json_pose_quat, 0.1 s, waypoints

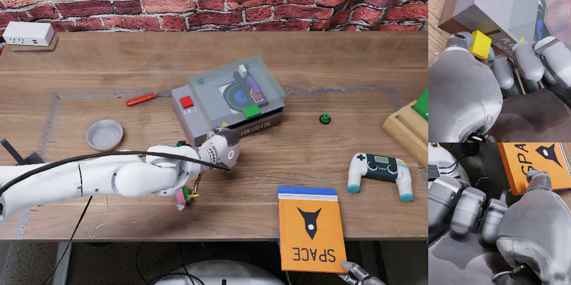R 241 -275 18, 63 76 -15, 16 6 98, 38, tips -62 -141 235, -60 -189 235, -28 -144 134, -8 -148 132, 10 -153 129. L 551 25 51, 77 34 -54, 41 -91 0, 24, tips -66 149 218, -66 183 219, -32 146 134, -10 144 129, 6 152 117. Camera 40 13 880, 53 1 -85, 1 -100 0
{"right": {"position": [0.241, -0.275, 0.018], "rotation": [0.193, 0.289, 0.700, 0.623], "gripper": 0.038, "thumb": [-0.062, -0.141, 0.235], "index": [-0.060, -0.189, 0.235], "middle": [-0.028, -0.144, 0.134], "ring": [-0.008, -0.148, 0.132], "little": [0.010, -0.153, 0.129]}, "left": {"position": [0.551, 0.025, 0.051], "rotation": [0.099, -0.857, -0.183, -0.472], "gripper": 0.024, "thumb": [-0.066, 0.149, 0.218], "index": [-0.066, 0.183, 0.219], "middle": [-0.032, 0.146, 0.134], "ring": [-0.010, 0.144, 0.129], "little": [0.006, 0.152, 0.117]}}

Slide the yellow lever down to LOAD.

{"right": {"position": [0.253, -0.249, 0.015], "rotation": [0.193, 0.290, 0.695, 0.629], "gripper": 0.040}, "left": {"position": [0.551, 0.023, 0.047], "rotation": [0.098, -0.857, -0.178, -0.474], "gripper": 0.015, "index": [-0.066, 0.183, 0.218]}}
